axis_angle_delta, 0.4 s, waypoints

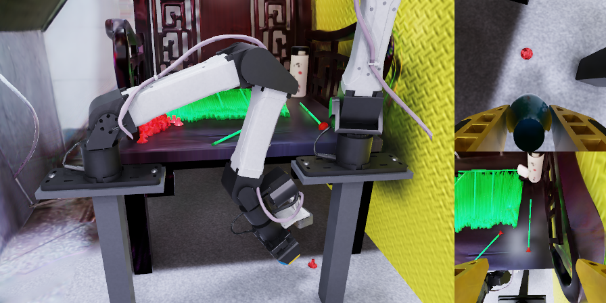R 274 -278 657, 50 -1 -87, -3 -100 -1, 94. L 92 -145 82, 14 -50 -85, -95 -30 2, 41. Camera -581 75 638, 92 -10 -39, -11 -99 0

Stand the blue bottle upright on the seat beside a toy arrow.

right position: 0.0 0.0 0.0; rotation: -0.02 -0.97 0.26 0.1
left position: -1.5 4.3 2.7; rotation: 0.31 0.71 0.63 5.8; gripper: 0.0
